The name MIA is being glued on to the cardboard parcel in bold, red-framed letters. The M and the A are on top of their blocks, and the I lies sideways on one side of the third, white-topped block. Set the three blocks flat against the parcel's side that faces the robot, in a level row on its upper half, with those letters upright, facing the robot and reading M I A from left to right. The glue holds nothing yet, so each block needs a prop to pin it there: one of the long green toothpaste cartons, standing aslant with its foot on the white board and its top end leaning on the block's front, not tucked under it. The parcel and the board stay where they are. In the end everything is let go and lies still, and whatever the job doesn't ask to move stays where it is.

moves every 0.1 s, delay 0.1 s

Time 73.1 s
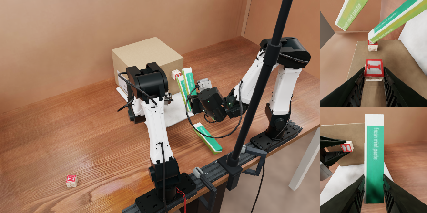C540 R535681482459524588591505541033 L504674498556505583495600498030

R491500491504496497490 L512500503501505497490
R489499491503496498490 L511501502501504497490
R489498491503496498490 L511500502502504497490
R489497492502496499490 L511501502502504497490
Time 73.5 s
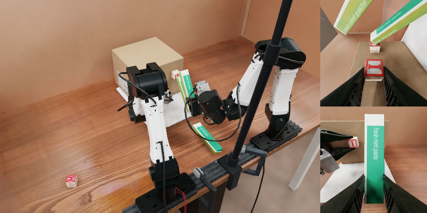C540 R533683480457524587590500544033 L506673499558501582496600501030

R487495491502496500490 L511502502501504497490
R489494493502496501490 L509502501500503498490
R490493493501497502490 L508502500499503499490
R491493494 L508501499
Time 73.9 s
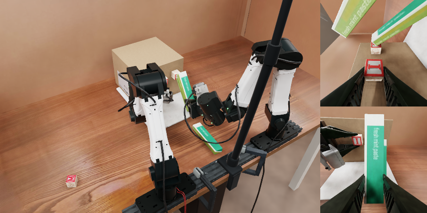C540 R532683479455523586589498546033 L506673500559499581498600503030

R492494495 L508502498
R492494495 L507502498
R492494495 L507502498
R493494496 L506502498
